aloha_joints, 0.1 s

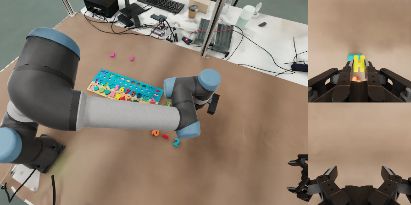R joints -190 -103 130 -118 -90 79, 373 -463 159, 0 1 -100, -100 -1 0, 85. L joints -239 -44 70 -116 -90 30, 508 -46 68, 1 0 -100, -100 -2 -1, 18. Camera 156 -2 760, 40 20 -89, 44 -90 0
[-4.167, -0.777, 1.226, -2.029, -1.570, 0.520, 0.22, -3.316, -1.792, 2.272, -2.052, -1.568, 1.379, 1.00]

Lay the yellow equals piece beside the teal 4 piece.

[-4.186, -0.654, 1.037, -1.954, -1.572, 0.507, 0.00, -3.316, -1.792, 2.272, -2.052, -1.568, 1.379, 1.00]
